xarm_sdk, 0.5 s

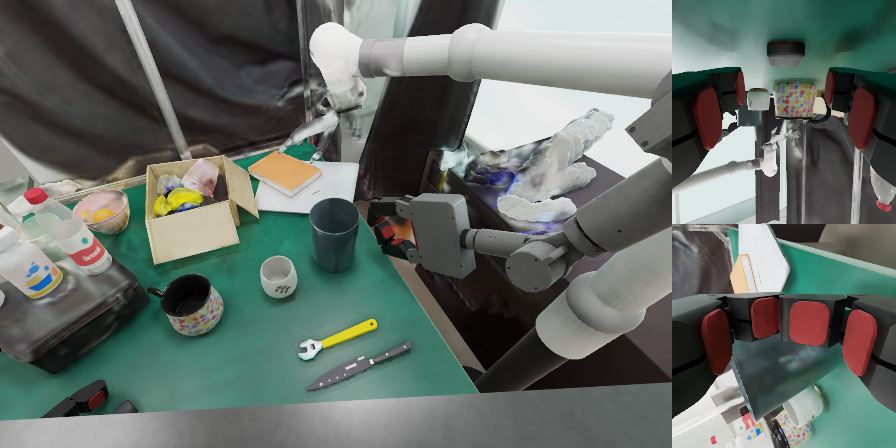R 721 -137 106, 64 55 -54, -49 -25 -84, 0. L 312 421 38, 80 -49 -35, 53 85 4, 106. Base. Head -3 48. Camera 135 -5 766, 67 -4 -74, -5 -100 0
right.set_servo_cartesian([720.6, -136.8, 106.2, -122.8, 6.4, -53.6])
right.set_gripper_position(0)
left.set_servo_cartesian([312.4, 420.5, 38.5, 173.2, 69.4, 141.4])
left.set_gripper_position(850)
base.move(0.0, 0.0, 0.0)
head.move(-3.1, 48.0)

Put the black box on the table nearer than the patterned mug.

right.set_servo_cartesian([720.5, -136.8, 106.2, -122.9, 6.4, -53.7])
left.set_servo_cartesian([312.6, 419.8, 24.1, 172.0, 69.9, 140.8])
head.move(-3.0, 48.0)
